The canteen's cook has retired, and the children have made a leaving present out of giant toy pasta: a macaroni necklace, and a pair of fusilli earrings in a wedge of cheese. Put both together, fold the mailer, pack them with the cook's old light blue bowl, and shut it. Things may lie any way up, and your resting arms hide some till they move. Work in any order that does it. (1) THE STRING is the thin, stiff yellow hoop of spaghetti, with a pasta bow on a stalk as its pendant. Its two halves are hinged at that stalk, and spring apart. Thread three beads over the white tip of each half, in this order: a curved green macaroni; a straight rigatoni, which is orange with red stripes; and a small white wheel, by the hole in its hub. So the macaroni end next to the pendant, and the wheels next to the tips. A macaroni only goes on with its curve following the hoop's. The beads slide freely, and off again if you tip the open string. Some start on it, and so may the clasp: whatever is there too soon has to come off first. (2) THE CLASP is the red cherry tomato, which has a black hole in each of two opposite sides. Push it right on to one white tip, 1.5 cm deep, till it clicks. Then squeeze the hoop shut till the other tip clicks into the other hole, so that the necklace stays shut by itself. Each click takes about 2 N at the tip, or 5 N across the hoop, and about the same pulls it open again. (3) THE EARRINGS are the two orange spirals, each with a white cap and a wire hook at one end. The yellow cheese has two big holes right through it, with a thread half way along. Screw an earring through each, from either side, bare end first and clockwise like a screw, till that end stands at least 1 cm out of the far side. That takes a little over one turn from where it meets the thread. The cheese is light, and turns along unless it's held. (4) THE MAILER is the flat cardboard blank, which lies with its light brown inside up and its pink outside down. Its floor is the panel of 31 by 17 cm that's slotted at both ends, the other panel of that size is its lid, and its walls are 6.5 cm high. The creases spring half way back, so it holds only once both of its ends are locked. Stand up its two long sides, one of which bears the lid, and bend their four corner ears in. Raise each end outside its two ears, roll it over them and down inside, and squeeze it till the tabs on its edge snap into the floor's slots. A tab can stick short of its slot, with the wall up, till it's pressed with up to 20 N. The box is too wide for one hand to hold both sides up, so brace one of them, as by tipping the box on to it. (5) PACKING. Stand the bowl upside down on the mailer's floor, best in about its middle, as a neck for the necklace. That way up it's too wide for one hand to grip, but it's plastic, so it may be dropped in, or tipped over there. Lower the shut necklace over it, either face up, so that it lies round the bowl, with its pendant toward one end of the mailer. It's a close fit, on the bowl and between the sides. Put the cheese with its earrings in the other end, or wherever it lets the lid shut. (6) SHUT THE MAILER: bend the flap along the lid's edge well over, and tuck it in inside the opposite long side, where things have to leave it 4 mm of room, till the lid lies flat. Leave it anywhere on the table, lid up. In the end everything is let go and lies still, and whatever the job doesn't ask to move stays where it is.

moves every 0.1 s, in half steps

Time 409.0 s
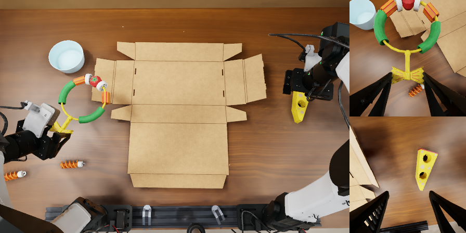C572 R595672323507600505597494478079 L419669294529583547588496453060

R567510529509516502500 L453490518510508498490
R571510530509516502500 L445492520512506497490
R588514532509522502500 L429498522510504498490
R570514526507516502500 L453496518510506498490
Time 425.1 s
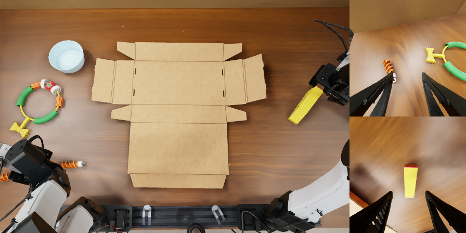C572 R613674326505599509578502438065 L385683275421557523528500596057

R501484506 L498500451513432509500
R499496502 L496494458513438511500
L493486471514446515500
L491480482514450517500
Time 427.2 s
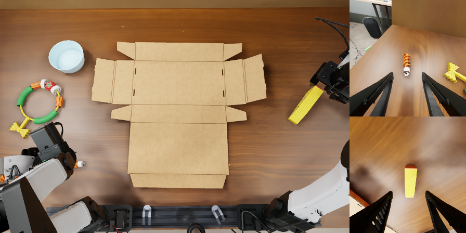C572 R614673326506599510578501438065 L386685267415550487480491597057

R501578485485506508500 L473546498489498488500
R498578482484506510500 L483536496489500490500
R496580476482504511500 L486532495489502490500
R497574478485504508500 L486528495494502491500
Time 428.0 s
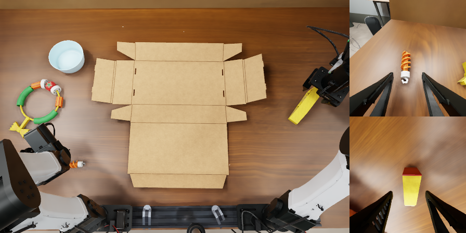C572 R614685327503600504577500437065 L380693267417552483478497597057

R497556478487502507500 L494522493494504493500
R496558476487502507500 L494520493494502493500
R496558476487502507500 L496522491494502491500
R496552476487502507500 L494516493496502493500
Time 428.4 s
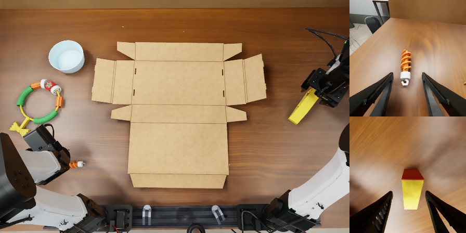C572 R614688327503600503577500437065 L379695267417553482478499598057

R496548474487502507500 L497512495499502494500
R496542476489502507500 L499510496
R497538478491502506500 L499510496
R497536478491502506500 L499508496
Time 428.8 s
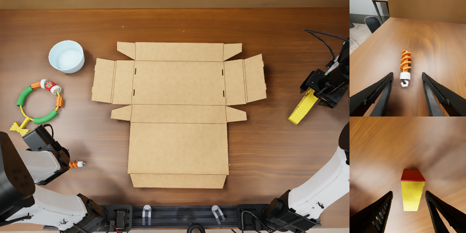C572 R614689327502600502577499437065 L379695267417553482478499598057

R497536478491502506500 L499508496
R495532481491502504500 L501506498
R497520486495502503500 L501504498
R501508494 L501504498
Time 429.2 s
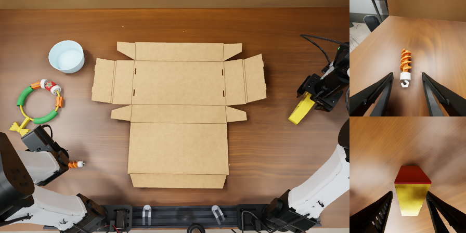C572 R613693324500600497577498437065 L379696267418555482479500598057

L501502498
hold
hold
hold
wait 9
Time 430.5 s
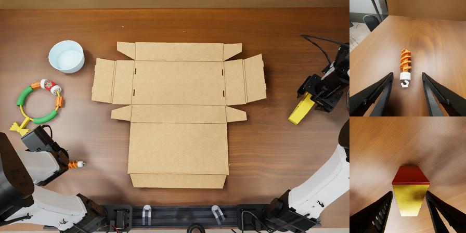C572 R613693324500600498577498436065 L378696267418555483479500598057

R500500500500500500460 L501500498500500500460
R500500500500500500460 L501500498500500500460
R496462499500498500477 L508462498500502498475
R489422497500496502489 L515424502501506496491
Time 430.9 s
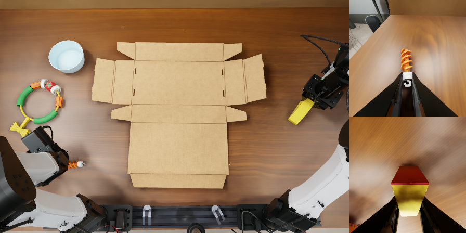C572 R612693322498600495577498436032 L381694264421557480479506598018

R471404499507486504490 L527416518510514491492
R461392516520478505490 L534430537520518489493
R454394522524472506490 L542454545521522485493
R435408514523466511490 L549460550522524482490
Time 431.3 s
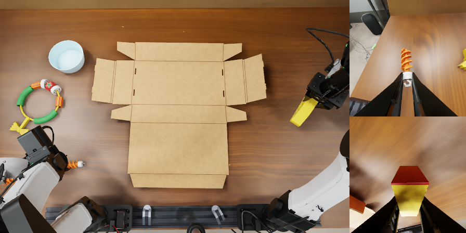C572 R607682320493600496580503440032 L388686263425565486489509599017

R420422509520460514490 L556462550524526480490
R422436503517464512490 L547464550524522482490
R419444495516462515490 L552464551524522480490
R413448489514460517490 L559462549521526476490
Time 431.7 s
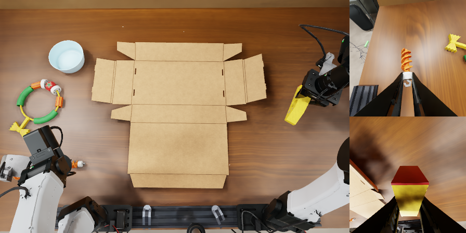C572 R597675319486599501588513454032 L398683265433574497502507600017

R421452490514464515490 L551464547522522480490
R418452493516462517490 L556462550523522478490
R411452489517460518490 L567462545520524472490
R421458489516464515490 L558464543521520476490
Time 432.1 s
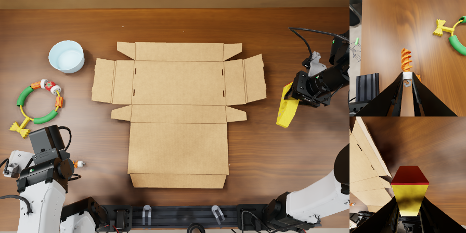C572 R586671317477597502592522469032 L408679268443582507516502599017

R417458489516462517490 L560462545523520476490
R412458487517460518490 L570462542520524470490
R420462487514464517490 L561464539519520475490
R416462486517462518490 L566462541520522472490
